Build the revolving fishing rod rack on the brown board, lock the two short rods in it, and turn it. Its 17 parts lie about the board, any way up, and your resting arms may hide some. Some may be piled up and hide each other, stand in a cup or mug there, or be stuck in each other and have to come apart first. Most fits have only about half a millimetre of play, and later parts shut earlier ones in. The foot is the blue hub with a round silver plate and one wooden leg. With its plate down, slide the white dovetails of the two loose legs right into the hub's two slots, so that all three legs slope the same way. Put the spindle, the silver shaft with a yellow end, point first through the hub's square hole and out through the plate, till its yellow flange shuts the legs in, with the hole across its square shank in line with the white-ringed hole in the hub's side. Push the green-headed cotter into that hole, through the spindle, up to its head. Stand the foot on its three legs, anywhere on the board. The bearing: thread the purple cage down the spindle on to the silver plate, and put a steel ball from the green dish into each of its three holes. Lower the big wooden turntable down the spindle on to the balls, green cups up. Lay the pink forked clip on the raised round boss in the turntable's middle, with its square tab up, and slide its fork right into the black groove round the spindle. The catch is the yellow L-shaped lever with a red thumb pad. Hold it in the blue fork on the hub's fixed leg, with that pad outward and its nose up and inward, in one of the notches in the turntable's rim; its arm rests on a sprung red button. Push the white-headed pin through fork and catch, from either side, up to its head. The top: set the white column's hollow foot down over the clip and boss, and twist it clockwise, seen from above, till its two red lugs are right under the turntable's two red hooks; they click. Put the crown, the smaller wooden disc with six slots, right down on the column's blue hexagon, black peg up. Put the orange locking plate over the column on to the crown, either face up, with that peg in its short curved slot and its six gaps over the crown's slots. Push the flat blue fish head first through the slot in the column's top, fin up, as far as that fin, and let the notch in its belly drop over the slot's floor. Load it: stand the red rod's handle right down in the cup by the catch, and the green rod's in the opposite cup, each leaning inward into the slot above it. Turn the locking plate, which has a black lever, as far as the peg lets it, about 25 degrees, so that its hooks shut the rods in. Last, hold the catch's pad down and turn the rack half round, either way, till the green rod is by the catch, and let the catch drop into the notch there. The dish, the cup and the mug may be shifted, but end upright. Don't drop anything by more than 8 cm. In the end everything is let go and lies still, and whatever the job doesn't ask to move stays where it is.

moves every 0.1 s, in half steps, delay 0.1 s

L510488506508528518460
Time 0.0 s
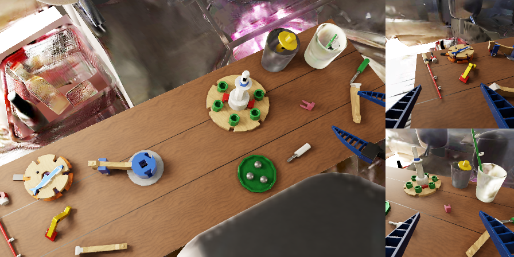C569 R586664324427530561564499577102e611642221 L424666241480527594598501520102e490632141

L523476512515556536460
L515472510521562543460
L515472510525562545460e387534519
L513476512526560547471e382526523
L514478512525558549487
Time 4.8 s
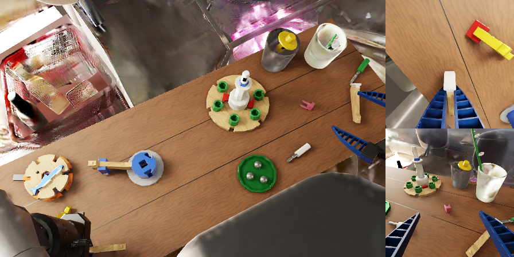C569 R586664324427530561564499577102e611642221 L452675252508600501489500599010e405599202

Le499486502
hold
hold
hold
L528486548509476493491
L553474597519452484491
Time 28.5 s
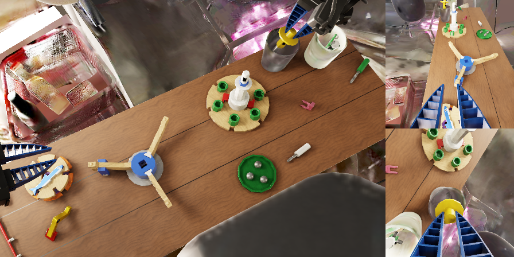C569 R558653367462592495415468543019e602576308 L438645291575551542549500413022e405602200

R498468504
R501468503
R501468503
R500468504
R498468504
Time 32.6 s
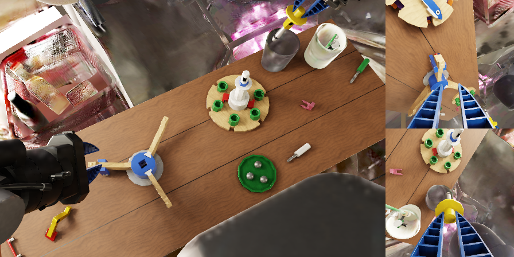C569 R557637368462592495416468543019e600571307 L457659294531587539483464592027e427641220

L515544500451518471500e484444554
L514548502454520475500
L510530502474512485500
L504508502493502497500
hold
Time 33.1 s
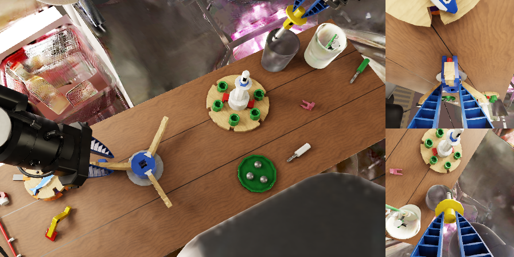C569 R557637368462592495416468543019e600571307 L460668294552586504493500600027e426630232

hold
hold
hold
L508516501
L516532502
L523538501
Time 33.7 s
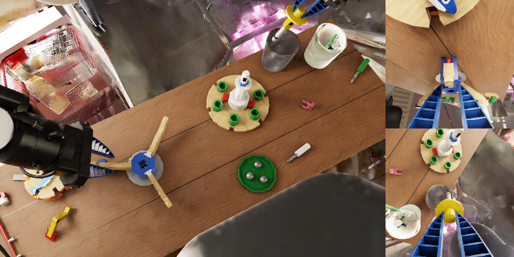C569 R557637368462592495416468543019e600571307 L461670294551586504492499600027e426631231

L523536503e489496489
L514520502500500500473e484488491
L499508497499500502473
L500498500500500500486
L500498500500500500491
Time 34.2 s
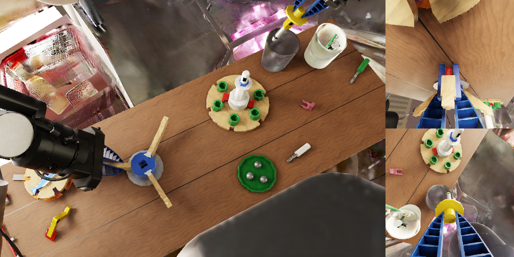C569 R557637368462592495416468543019e600571307 L464675294551586504492500600010e425631230

L500498500500500500490
L499498502500500500490
L502478501
L500456500
L499464502
L498486504e487484499
Le491490496
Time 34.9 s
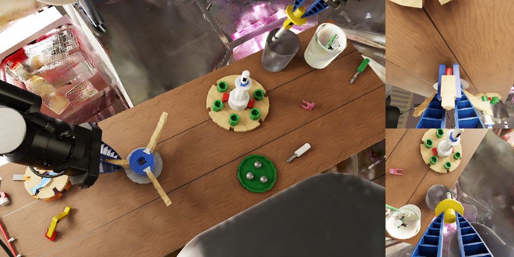C569 R557637368462592495416468543019e600571307 L465670294551586504492500600010e424629231

hold
hold
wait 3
R459494490503482497490 L515488536502488501490
R420486480507466492490 L528476574503478503490
R379488464508454490490 L539468596506472502490
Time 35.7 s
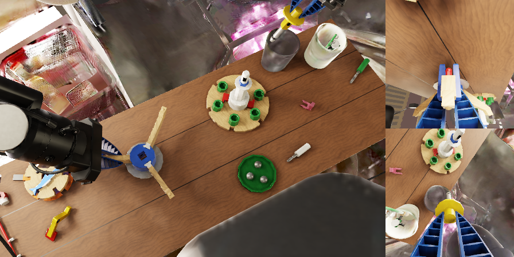C569 R553637367464593494412469536019e597570308 L466668299550586507486500599010e424627233

R369496455510450491490 L540468598506466502490e521464550
R365500445511448489490 L540468598506468502490e523460550
R368498442513450488490 L539468596506472502490
R369494434515448489490 L524482557504484502490
R373492429515448489490 L510494517
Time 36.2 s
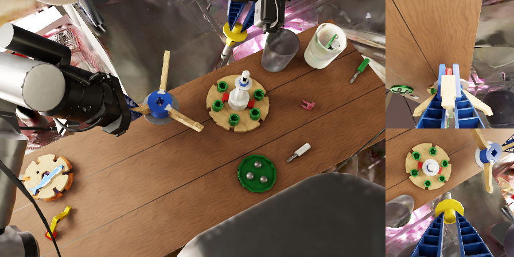C569 R521636355477597491403477493019e581567311 L475661323544586524460496592010e431620245

R379490425516448487490
R383488420518446488490
R400488423517450490490
R417488427517456490490
R444500442515464491490
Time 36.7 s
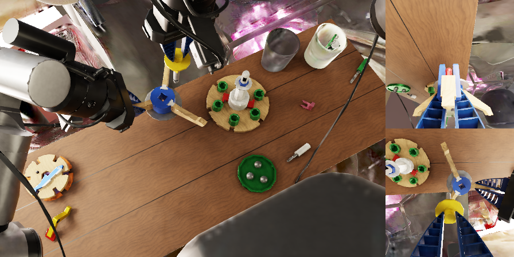C569 R493633337490600499414491450019e561562309 L476660324544586524459495591010e432619246

R460508449511470494490 Le494488500
R482508475506484496490 Le494488500
R493502491503494499490
hold
hold
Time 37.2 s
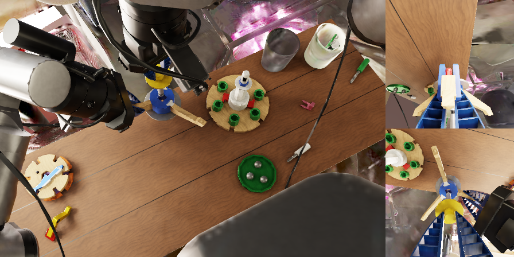C569 R486634329494600504423498436018e554560307 L475661324544587524459495591010e431618246

hold
hold
hold
hold
hold
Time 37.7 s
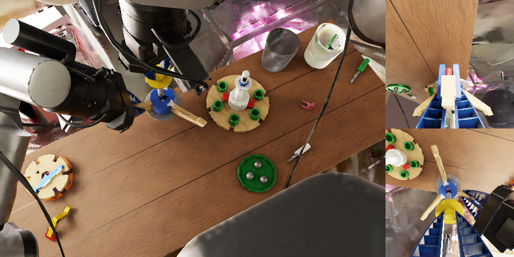C569 R486634329494600504424498436018e554560307 L476661324544587524459495591010e431618246

hold
R503502497
R504504495499500497490
R503510497
R501514498
R500522500
R500526500
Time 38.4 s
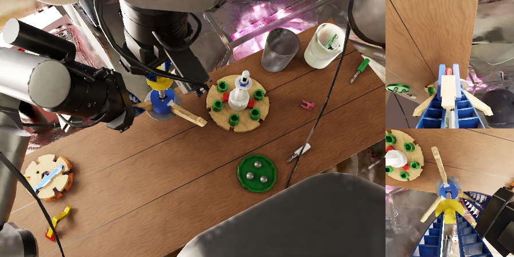C569 R487636328494600504423498436018e554561307 L476661324544587524459495591010e431618246

R501532498
R501534498
R501536498
R500536500
R501530498
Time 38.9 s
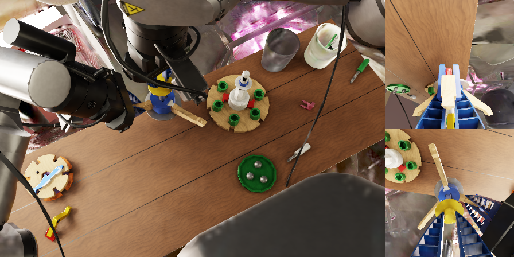C569 R486643329494600504423498436018e554563308 L475661324544587524459495591010e431618246

R501524498
R501514498
R501508498
hold
hold
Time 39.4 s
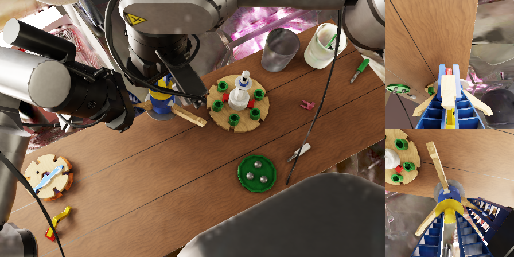C569 R486646329495600504423498436018e554565309 L475661324544587524459495591010e431618246

hold
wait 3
R500502500501500503490
R500504500
R503506499
R500508500
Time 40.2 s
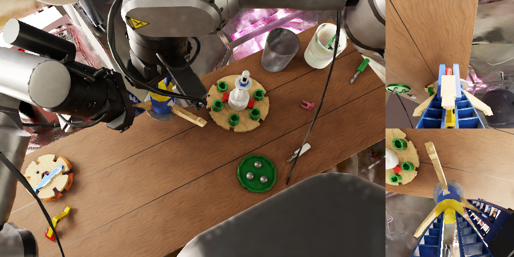C569 R486647329494600504424498435018e554565309 L475661324544587524459495591010e431618246

R500510500
R500512500
R502510501
R500500500 L504496502
R500500500 L502496501
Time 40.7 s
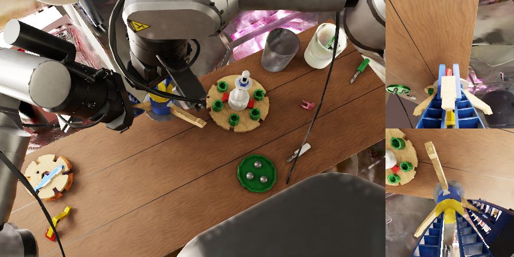C569 R486648329493600504423498436018e555565309 L475661324543587524459495591010e431618246

L502496501
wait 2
R500498500499500502490
R500494500500498504490
R502492501
R500492500500498504490
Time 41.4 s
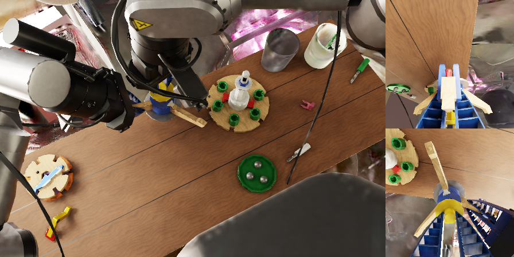C569 R486648329493600504424497436018e555565309 L476660324544587524459495591010e431618246

R498498499
R498504499 L498504499
R496502498 L498504499
R498502499
hold
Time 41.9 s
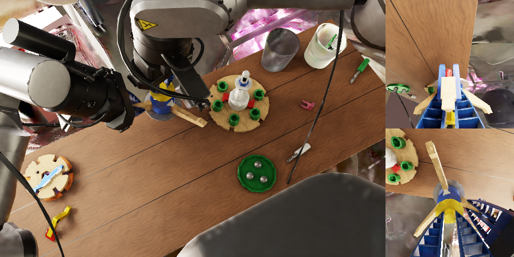C569 R487648329491600504424496435018e557565310 L476660324544587524459495591010e431618246

hold
R498498499
R500498500500500504490
R500500500
R498504499
R497508501
R499510502
R500510500
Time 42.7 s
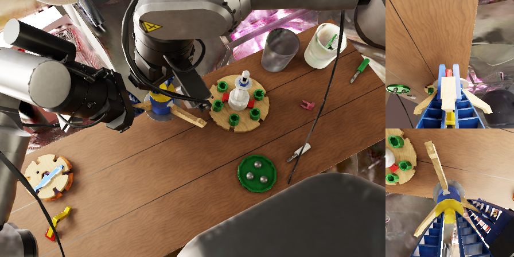C569 R486648329490599504424495435018e558565310 L475661324543587524459495591010e431618246

R500510500
R502512501 L502496501
R502514501
R502514501 L504496502
R500500500 L504496502
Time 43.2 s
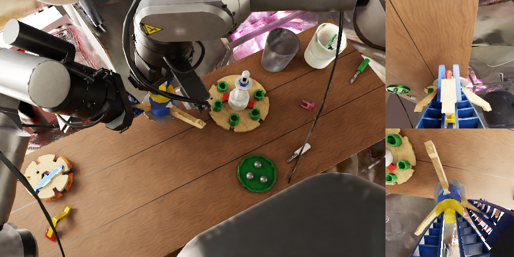C569 R486649329489599505424495435018e558566310 L475661324543587524459496591010e431618246

R500500500 L504496502
L504496502
L504498502
hold
R501498498500500504490
R503496499500500506490
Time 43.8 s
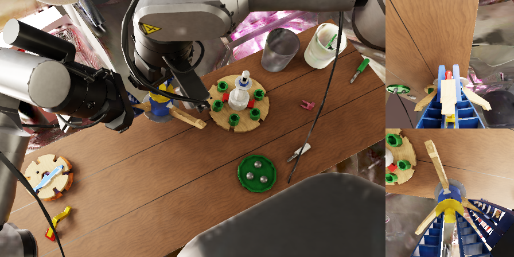C569 R486649329489599505424495435018e558566310 L475661323543587524459496591010e431618246

hold
R501496498500500506490
R501494498499500508490
R501494498500500506490
R497500497
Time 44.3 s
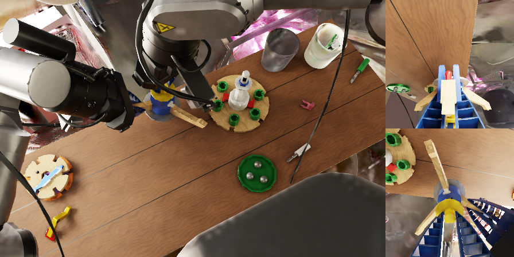C569 R487649329485599505424492436018e561565311 L476660324544586524459495591010e431618246

R496504498 L496502498
R496504498e504512506 L496502498
R497504497e504512506
R499502497
hold
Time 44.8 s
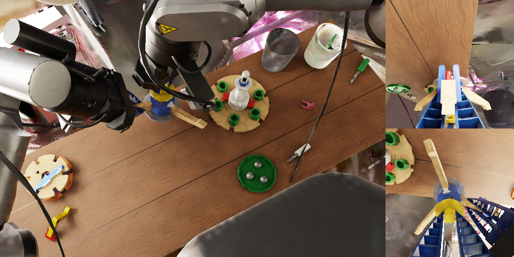C569 R487649329484599505424491436018e562567311 L475661324544587524459495591010e431618246

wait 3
R503500499501500503490
R503504499
R501506498
R500510500
R500512500
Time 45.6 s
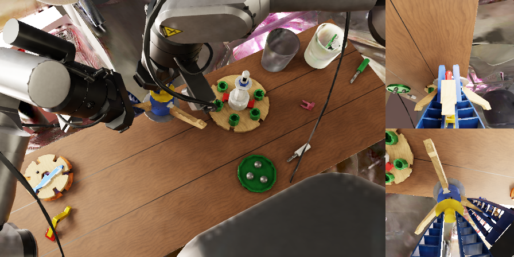C569 R487649329483598505424490435018e563567311 L475661324544587524459495591010e431618246

R503514499
R503512499
R503512499
R503516499 L504498502
R500500500 L504498502
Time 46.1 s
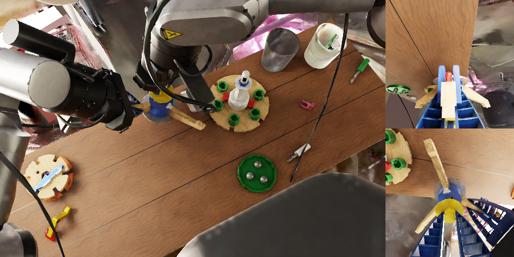C569 R486650329482598505424490436018e563567312 L475661324543587524459495591010e431618246

R500500500 L504496502
L504496502
L504498502
L504498502
R503500499500500504490 L504498502
R504496500501500509490 L504498502
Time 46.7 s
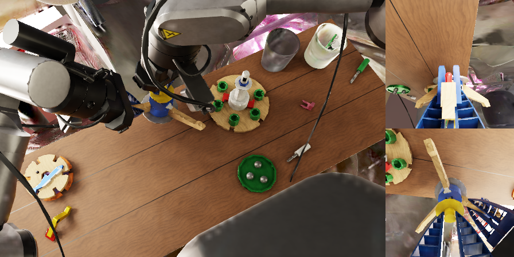C569 R486650329483598505424490436018e563567312 L475661323543587524459496591010e431618246

R503496499500500506490 L504498502
R503496499500498506490
R503494499499498508490
R502494496500500506490
R499498497
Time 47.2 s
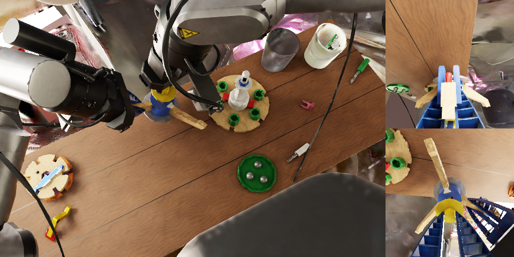C569 R488650330477597505425486435018e568567312 L476660324544586524459495591010e431618246

R496504498 L496502498
R496502498 L496502498
R497502497
R497502497
R497502497
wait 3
R499500497
R501498498
R499500497
R498504499
R498508499
R496510498
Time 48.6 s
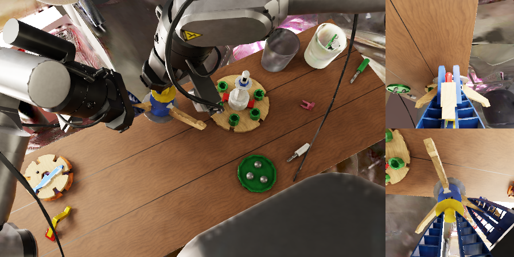C569 R487650329476597505425485435018e569568312 L475661324544587524459495591010e431618246

R498512499
R498510499
R501512498 L504496502
R501512498 L504498502
R501514498 L504496502
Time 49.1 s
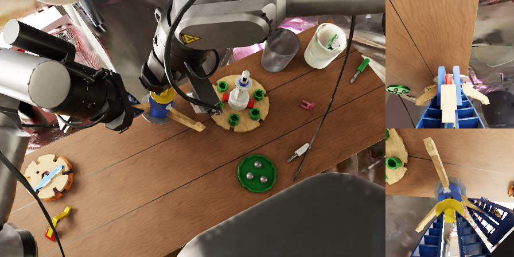C569 R486651329476597505425485435018e568568312 L475661323543587524459495591010e431618246

R500500500 L504496502
R500500500 L506494502
L505494504
L503496503
L503496503
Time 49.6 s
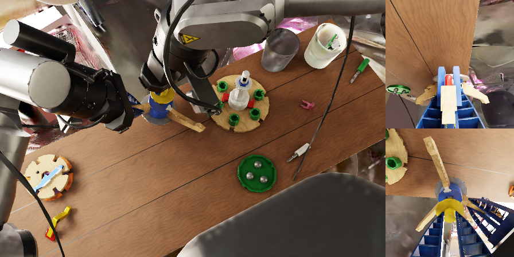C569 R486652330476597505425485436018e568568312 L475661323543587524459496591010e431618246

L504496502
R503500499500500504490 L504496502
R505496498499500508490 L503496503
R503496497498500506490 L504498502
R503496497498500506490 L502500501
R503496497499500508490
R503496497499500508490
